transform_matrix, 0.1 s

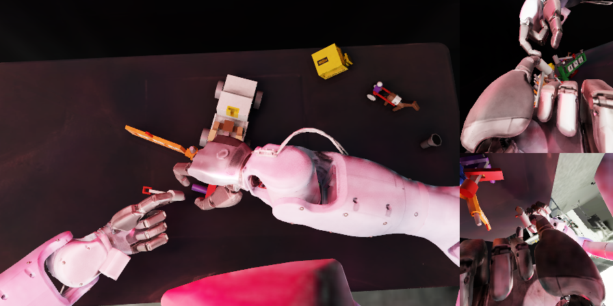R 330 80 204, -19 40 -90, -89 -46 -2, 29, tips -52 -69 199, -48 -106 199, -28 -75 101, -8 -76 93, 11 -84 84. L 323 121 175, 26 -86 43, 0 -45 -90, 31, tips -49 75 196, -47 116 195, -28 79 97, -7 80 91, 12 87 82. Camera 240 24 946, 20 -2 -98, -11 -99 0
right matrix: 0.422 -0.887 -0.186 0.330 -0.793 -0.461 0.398 0.080 -0.439 -0.021 -0.898 0.204; gripper: 0.029; thumb: -0.052 -0.069 0.199; index: -0.048 -0.106 0.199; middle: -0.028 -0.075 0.101; ring: -0.008 -0.076 0.093; little: 0.011 -0.084 0.084
left matrix: -0.966 0.003 0.258 0.323 -0.232 -0.445 -0.865 0.121 0.112 -0.895 0.431 0.175; gripper: 0.031; thumb: -0.049 0.075 0.196; index: -0.047 0.116 0.195; middle: -0.028 0.079 0.097; ring: -0.007 0.080 0.091; little: 0.012 0.087 0.082

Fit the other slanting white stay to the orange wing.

right matrix: 0.421 -0.888 -0.186 0.330 -0.793 -0.460 0.399 0.080 -0.439 -0.020 -0.898 0.204; gripper: 0.031; thumb: -0.052 -0.070 0.199
left matrix: -0.976 0.031 0.216 0.322 -0.208 -0.429 -0.879 0.115 0.066 -0.903 0.425 0.174; gripper: 0.000; middle: -0.028 0.079 0.096
